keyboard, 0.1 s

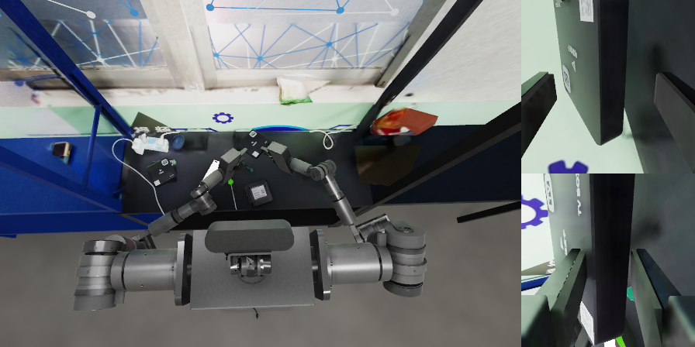R 31 1188 522, -67 50 55, 39 87 -30, 21. L -66 1177 496, 54 45 71, -27 89 -37, 50. Camera 1280, 1 95 33, 100 -1 0

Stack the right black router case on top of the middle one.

R> x11 L> d3 f3 w5 x1
